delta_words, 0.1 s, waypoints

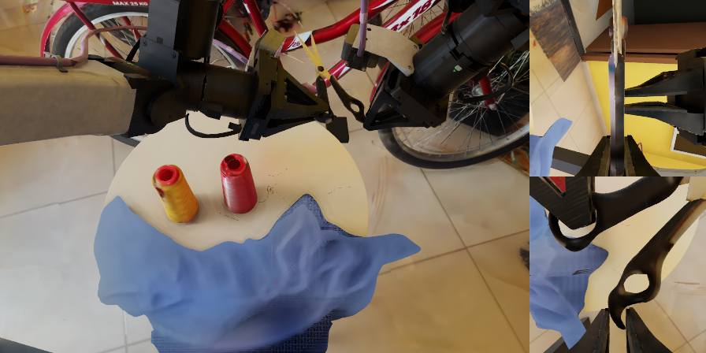R 125 389 324, -48 87 7, 35 12 93, 10. L 49 376 330, 95 31 1, 31 -95 -5, 8. Camera 565, -3 85 53, 100 4 0

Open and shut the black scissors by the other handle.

R right 1 near 2 ccw 1 close 10 L left 10 up 2 near 5 tipnear 3 cw 8 close 8
